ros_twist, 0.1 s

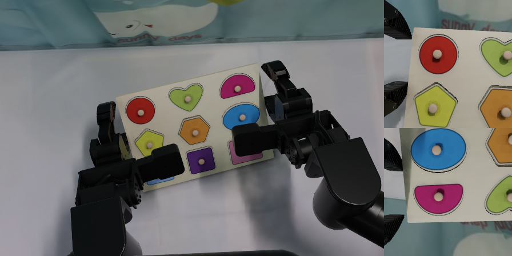R 385 -194 106, 65 11 -75, 75 2 66, 67. L 350 128 102, 65 0 -76, -75 -12 -65, 67. Camera 165 -3 1094, 15 -2 -99, -14 -99 0

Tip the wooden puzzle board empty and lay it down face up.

right_twist: {linear: {x: -0.102, y: 0.051, z: 0.094}, angular: {x: 0.07, y: -0.69, z: -0.19}}
right_gripper: {position: 0.066}
left_twist: {linear: {x: -0.043, y: 0.051, z: 0.093}, angular: {x: -0.03, y: -0.74, z: -0.16}}
left_gripper: {position: 0.066}
